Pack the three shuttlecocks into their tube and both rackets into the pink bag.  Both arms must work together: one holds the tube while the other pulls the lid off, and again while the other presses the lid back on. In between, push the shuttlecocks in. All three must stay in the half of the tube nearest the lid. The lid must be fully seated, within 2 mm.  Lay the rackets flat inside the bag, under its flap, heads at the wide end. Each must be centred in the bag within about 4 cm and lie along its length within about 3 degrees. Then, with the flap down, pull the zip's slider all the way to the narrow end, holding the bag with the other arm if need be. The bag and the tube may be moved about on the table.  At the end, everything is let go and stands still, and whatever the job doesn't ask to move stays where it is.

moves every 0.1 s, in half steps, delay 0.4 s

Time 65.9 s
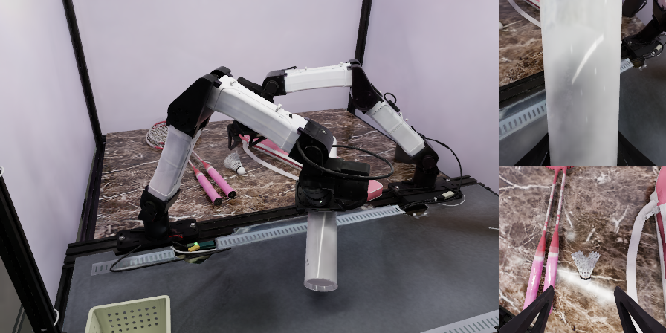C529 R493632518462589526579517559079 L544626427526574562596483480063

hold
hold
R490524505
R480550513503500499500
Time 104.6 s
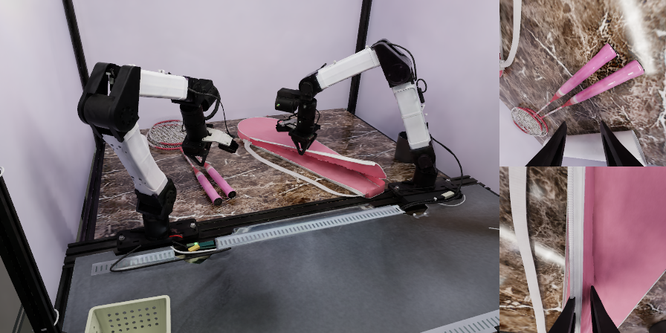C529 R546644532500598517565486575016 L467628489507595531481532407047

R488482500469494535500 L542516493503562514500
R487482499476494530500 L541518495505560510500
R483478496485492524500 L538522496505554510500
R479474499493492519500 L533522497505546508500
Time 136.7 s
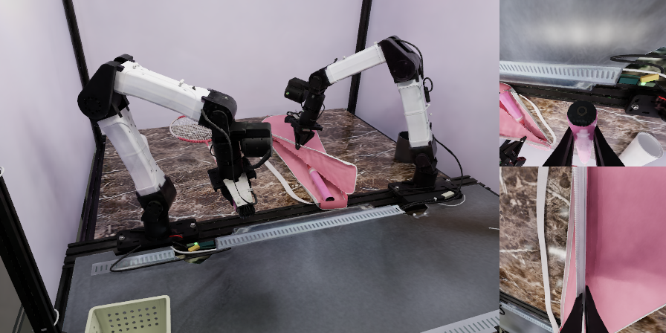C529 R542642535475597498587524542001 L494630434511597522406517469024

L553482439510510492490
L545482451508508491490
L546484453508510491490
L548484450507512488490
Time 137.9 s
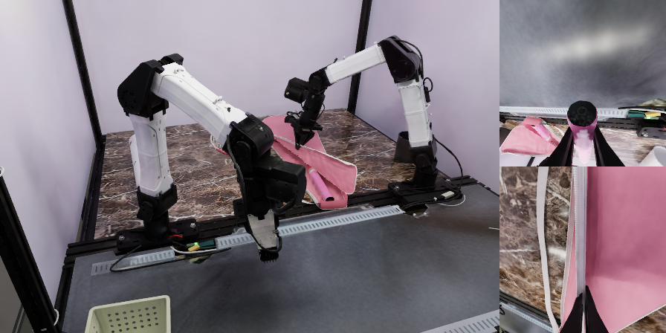C529 R542642535475597498587524542001 L510635407514597522402517488025

L528522504500502493490
L514526504
L507522504
L504518505501502498490
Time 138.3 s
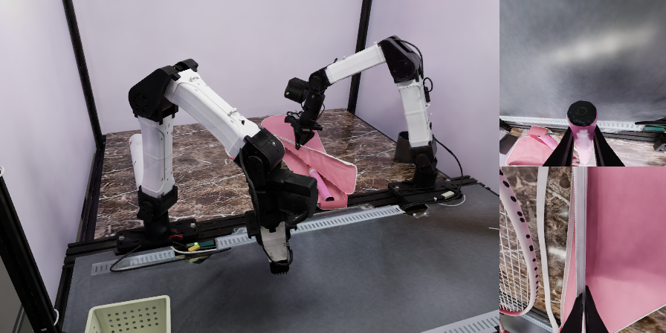C529 R542642535475597498587524542001 L517640405517596520402519492025

L503516507
L503516507
L503516507500500500490
L501514506
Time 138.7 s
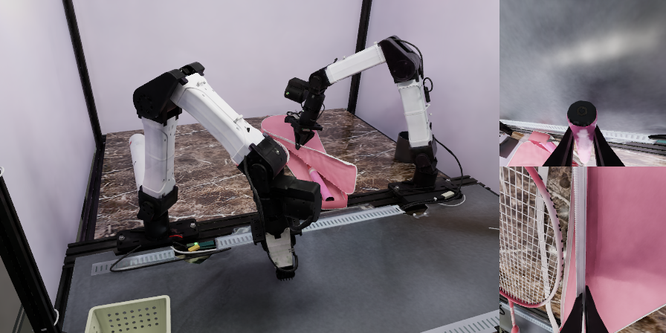C529 R542642535475597498587524542001 L519645405519596519402521492025

L500508507
L498502506
L498500506
L498498506
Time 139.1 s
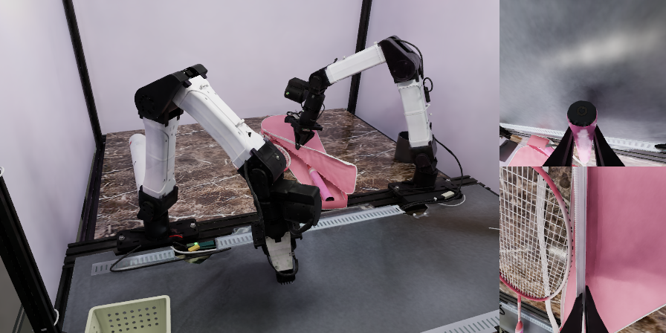C529 R542642535475597498587524542001 L520648405520596518403521493025

L496500507
L496498507
L496498507
L496498507
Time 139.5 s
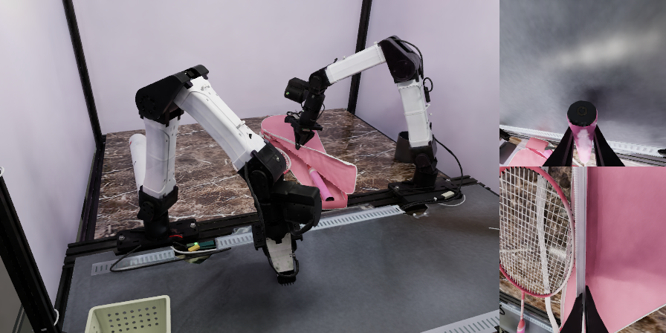C529 R542642535475597498587524542001 L520648405520597517403521492025

L496498507
L496498507
L498498506
L500498504
L502498504
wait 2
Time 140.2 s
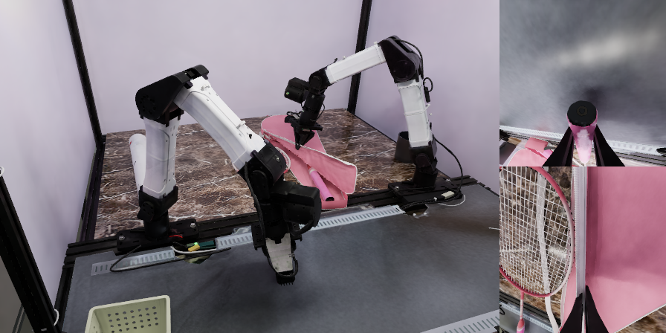C529 R542642535475597498587524542001 L520648405519597517402521493025

hold
hold
hold
L504498500496500500490
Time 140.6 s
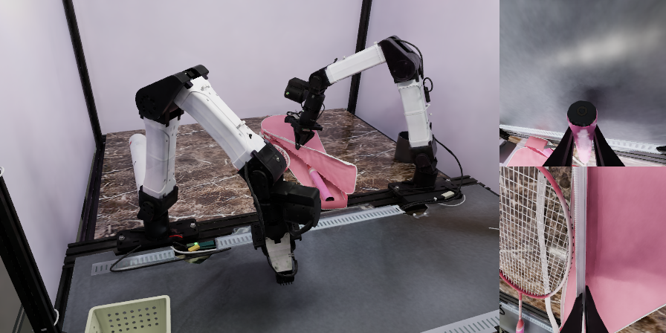C529 R542642535475597498587524542001 L520648406519596518402521493025

L507498500493500500490
L518498505491500499490
L527498505489502498490
L537498505489504498490
L548496502490504496490
L554494501495504492490
L557490503498504489490
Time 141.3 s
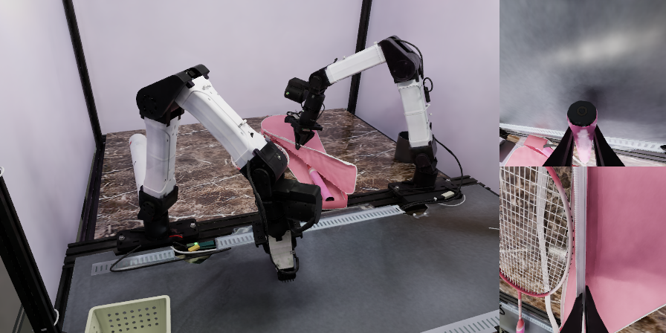C529 R542642535475597498587524542001 L520648408518597519402520492025

L556490512499504487490
L557488522501504487490
L562486530501504487490
L563486535501504487490
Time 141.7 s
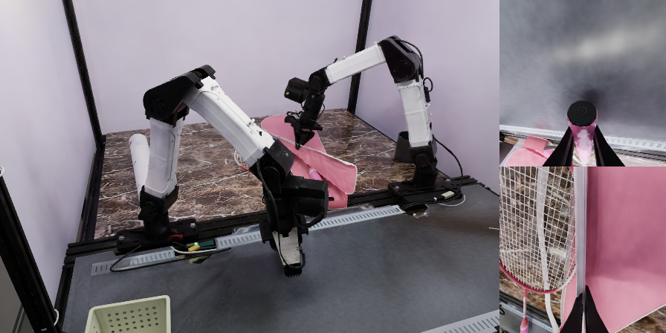C529 R542642535475597498587524542001 L524650412517597519402519491025

L565484536501506487490
L564484538503506488490
L564482538503506488490
L565482536503506488490
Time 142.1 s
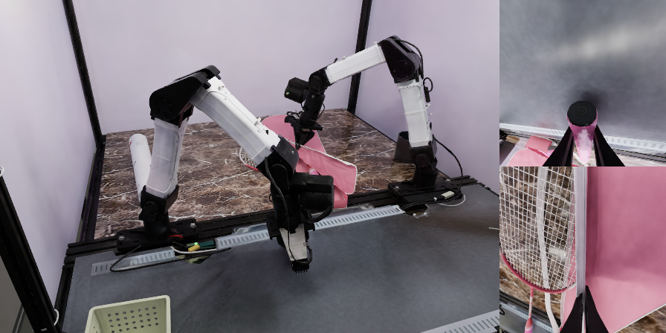C529 R542642535475597498587524542001 L528650417518597519402520491025

L564482538503508488490
L564482541503508488490
L560482543502508489490
L560482543501508491490
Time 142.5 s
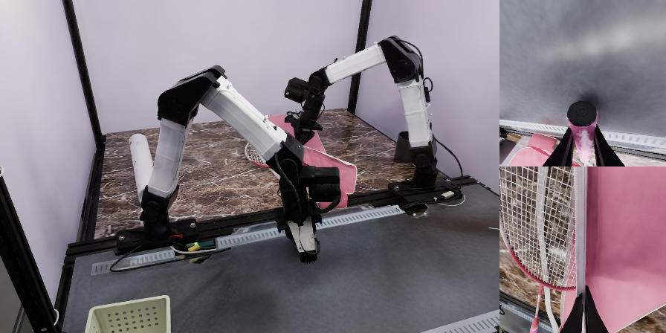C529 R542642535475597498587524542001 L534650424518596520402520491025

L557482545500510493490
L552482545500512496490
L538484545499512497490
L528486546499514497490
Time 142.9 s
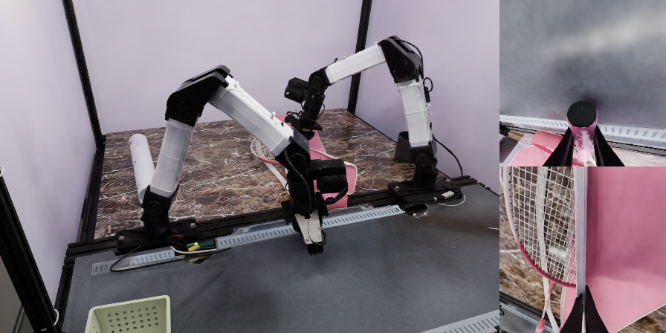C529 R542642535475597498587524542001 L538650431518596521402521492024

L518486550499514497490
L514486552499514497490
L513486558498512496490
L511486561498512496490
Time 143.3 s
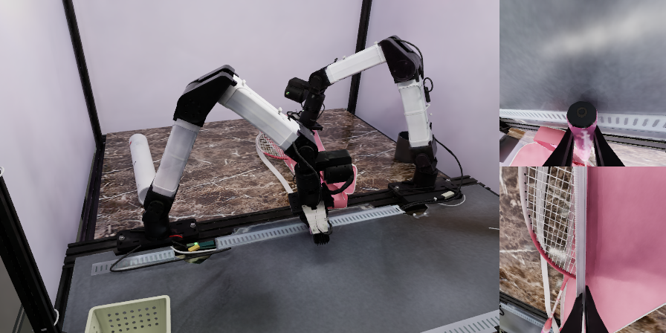C529 R542642535475597498587524542002 L543650439518596521402520493024

L508486566499512494490
L507486568499512494490
L508486569499510494490
L508486569499508494490
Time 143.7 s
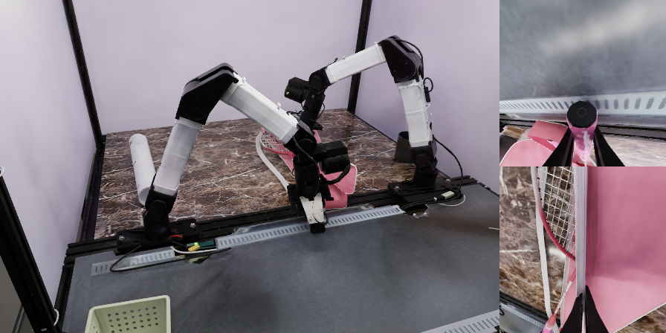C529 R542642535475597498587524542001 L542650449517596521402519495024

L512486548498506492490
L515486543498504492490
L519486538498502492490
R503502499 L519486541498502492490
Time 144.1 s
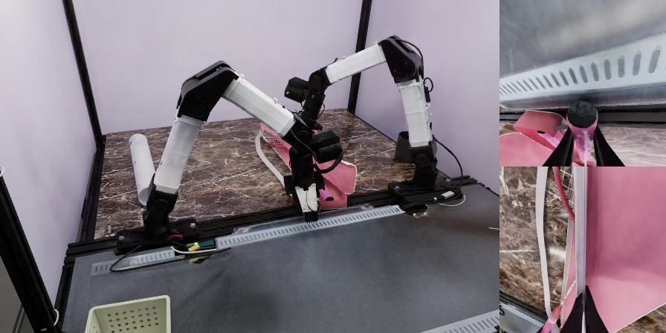C529 R542641535474597498587524542001 L541650460517597520402518498024

R503502499 L522486533498502492490
R503502499 L521486527498502492490
R503502499 L522486521499502490490
R503502499 L522486518499502490490
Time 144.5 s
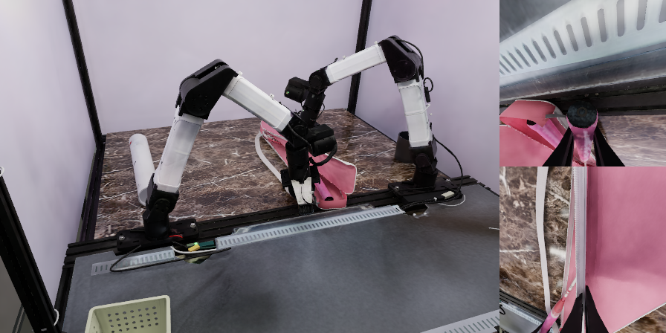C529 R542641535474597498587524542001 L539650467517597519401517500024

R503502499 L522486521499500490490
R503502499 L522486521499500490490
R503502499 L524486522499500490490
L524486522499500490490
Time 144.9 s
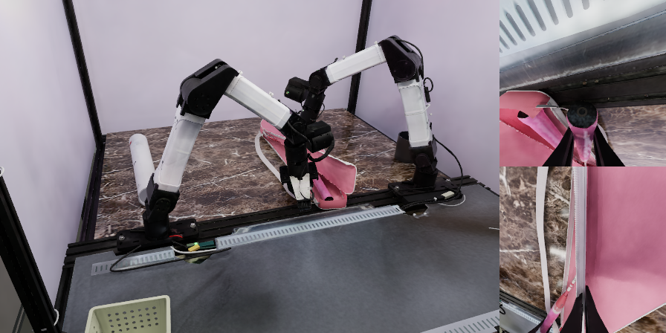C529 R542641535474596498587525542001 L539650471517597519401517500024

L525486516499500490490
L524486511499500490490
L525486506499500490490
L523486505498500489490
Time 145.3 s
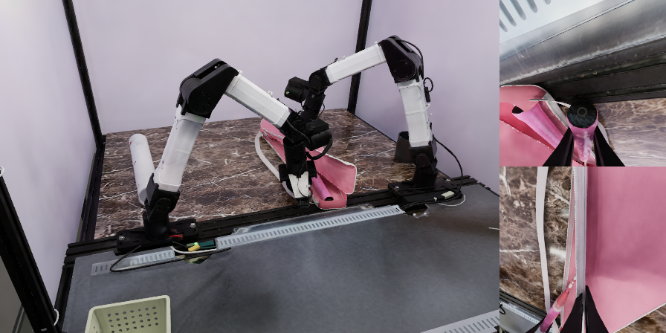C529 R542641535474596498587525542001 L538650474517597519401517500024

L523486505498498489490
L524486503499498490490
L524486503498498492490
L521490501498500492490
L515492502
L507494500
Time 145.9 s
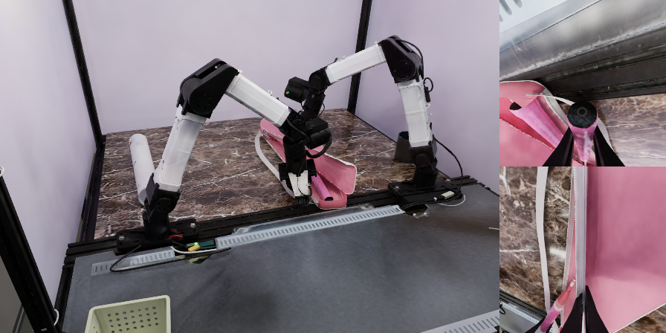C529 R542641535474597498587524542001 L539650475517597519402517501024

R498502503 L507496500
R498500503 L507496500
R498500503 L506496499
R498500503 L504496500
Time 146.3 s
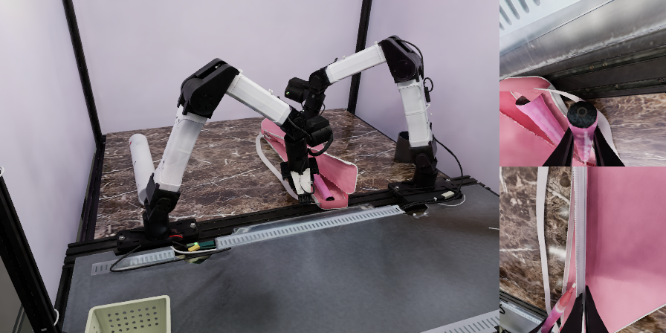C529 R542642534475597497587524542001 L541649476519596518402520500024

R498500503 L503496499
hold
hold
hold
L521496501498494499490
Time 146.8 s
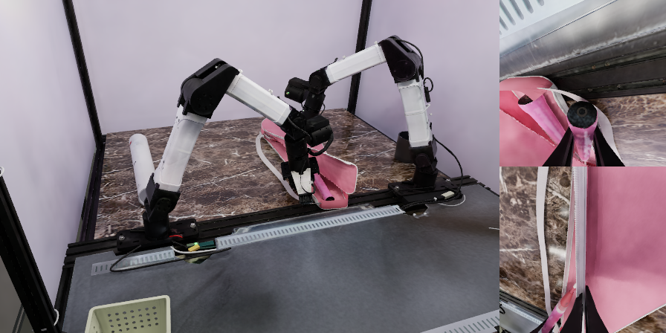C529 R542642534475597497587524542001 L541649476520596518402521500024

L539496501498488499490
L551500502497484501490
L550508499499484502490
R500504500 L534518495501488503490
R500504500 L518524495503490502490
R501504498 L512526496502492504490
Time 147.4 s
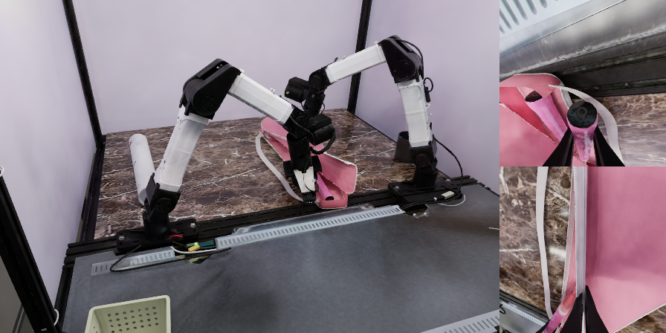C529 R542641535475597498587524542001 L544648477521596518402522497024

R500504500 L517530496502492504490
L522528495501492506490
L528524494501492506490
L520518491501494506490
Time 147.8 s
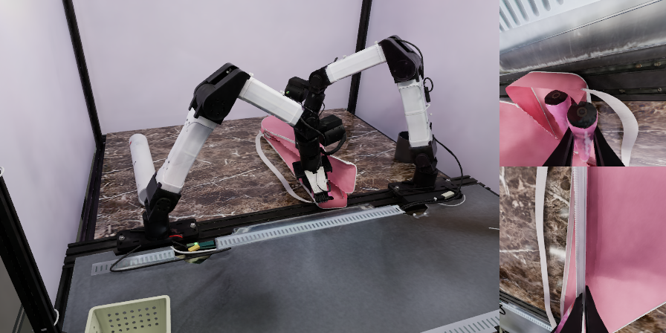C529 R542641535475597498587524542001 L550649478521596520403523492024

L513518491
R497498498 L505514489501498503514
R497498498 L502514489501498503508
L502514489501498503507
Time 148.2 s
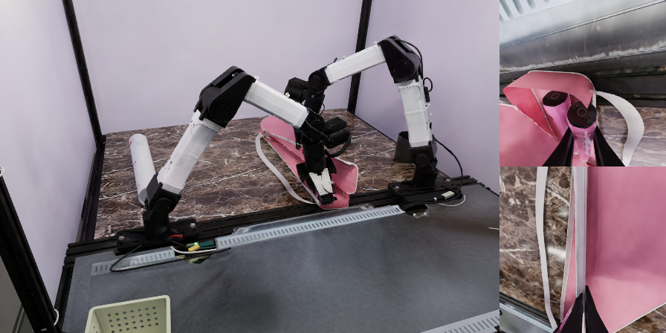C529 R543642535476597498587523544001 L553650478520596521403522488024

L503514488
L502514489
L502512489
L500512493
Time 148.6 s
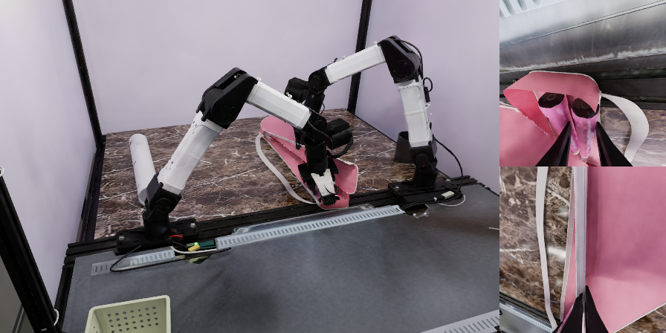C529 R543642535476597498587523543001 L554651479519596522403522487033

L495488490
L490464486
L483432482
L477404476
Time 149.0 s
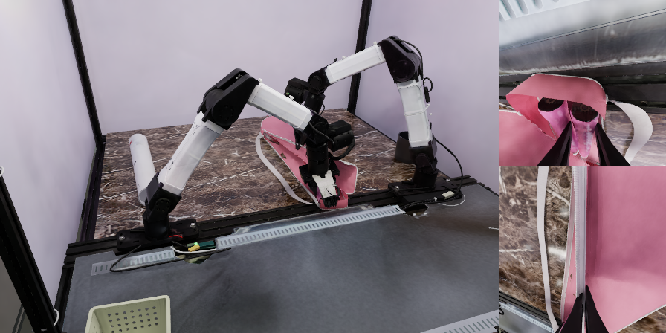C529 R542642535475597497587524543001 L555651478518596523403522487032

L476386475
R504498500 L472376477
R506500499 L472402485
R506500499 L469438490
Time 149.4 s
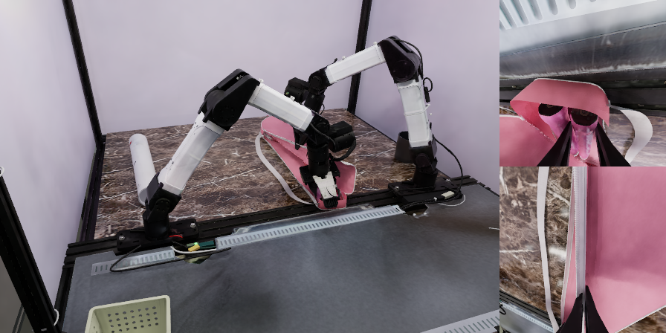C529 R542642535474597497588525542001 L554651476517596522403520487032

R506500499 L467468493497500505500
R506500499 L470478495496500507500
R506500499 L474476496
R504500500 L476476497
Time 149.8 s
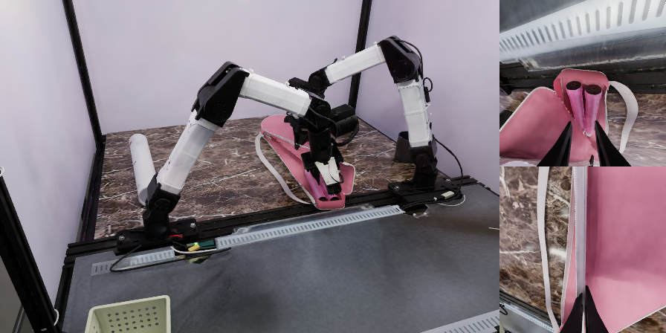C529 R542642535474596497588525541001 L555638474520595523404524488032

R504498500 L479474499
R504498500 L487474501
R504500500 L494480501
L499494502
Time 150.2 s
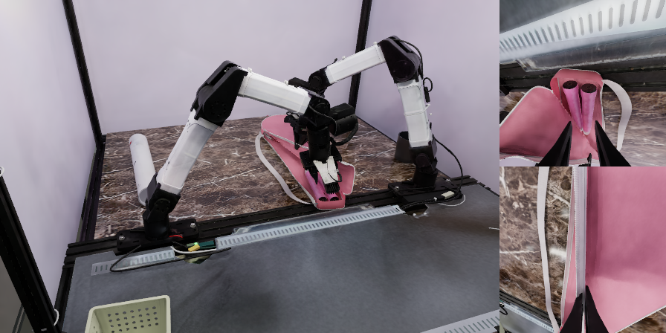C529 R542642535474596497588525541002 L553638473518596522403521487032

L501506503
L501508503
L501508503
L501508503
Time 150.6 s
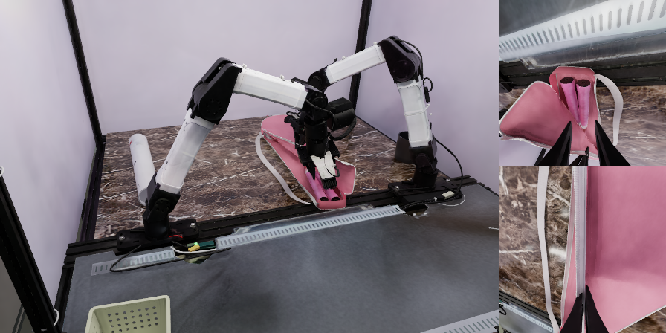C529 R542642535474597497588525542002 L551634473518596522403521488032

L501508503
L502508501
L501508503
L501508503
L502508501
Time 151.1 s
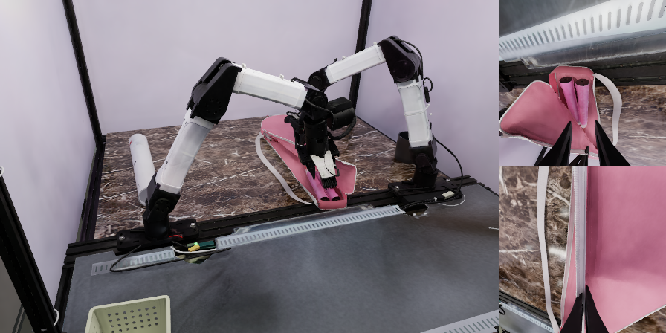C529 R542642535475597497587524542002 L551633473518596522403521487032

L502508501
L503508499
L503508499
L494524506500500500485
L488540511500500500485
L480558516502500501480
L472566518501500503489
L483560513502500501487
